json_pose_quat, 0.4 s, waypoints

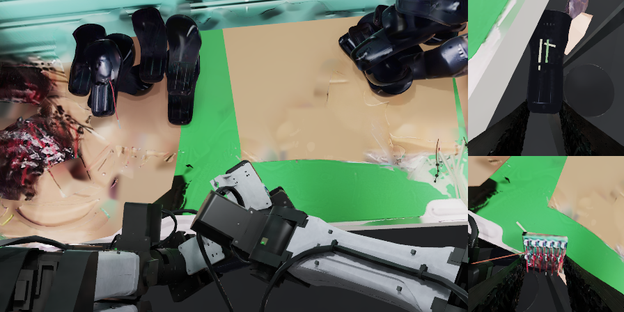R 199 39 58, 49 8 -87, 49 -85 20, 54. L 128 133 -55, 16 -54 -83, -91 -41 9, 43. Camera -5 4 850, 35 10 -93, 4 -100 -9
{"right": {"position": [0.199, 0.039, 0.058], "rotation": [0.031, 0.926, 0.276, 0.256], "gripper": 0.054}, "left": {"position": [0.128, 0.133, -0.055], "rotation": [0.194, 0.810, -0.507, 0.222], "gripper": 0.043}}

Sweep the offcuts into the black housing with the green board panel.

{"right": {"position": [0.252, 0.067, 0.048], "rotation": [0.058, 0.946, 0.246, 0.203], "gripper": 0.014}, "left": {"position": [0.129, 0.151, -0.057], "rotation": [0.207, 0.794, -0.516, 0.246], "gripper": 0.000}}
